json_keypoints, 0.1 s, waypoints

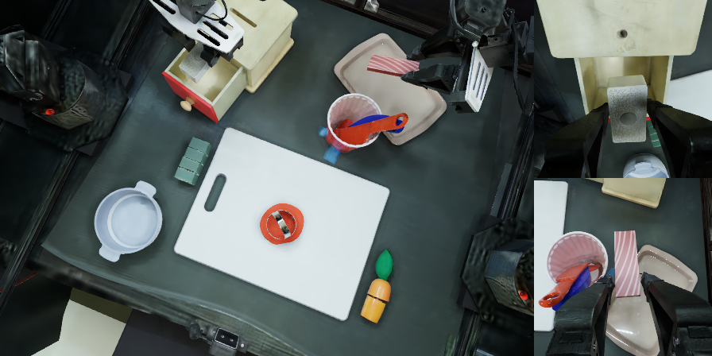R 218 -107 198, -2 68 -73, 100 6 3, 24. L 136 222 149, 0 1 -100, -24 -97 -1, 35. Camera -100 15 697, 14 4 -99, 37 -93 1
{"right": {"points": [220.3, -188.5, 286.5, 195.8, -108.4, 197.8, 239.5, -105.8, 199.0]}, "left": {"points": [135.9, 220.7, 269.3, 129.5, 195.1, 149.1, 143.0, 248.6, 149.6]}}

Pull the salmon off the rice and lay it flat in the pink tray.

{"right": {"points": [240.4, -199.3, 254.8, 214.4, -116.1, 170.2, 251.8, -113.5, 169.6]}, "left": {"points": [137.6, 222.8, 270.4, 136.4, 214.1, 150.3, 141.6, 233.4, 150.5]}}
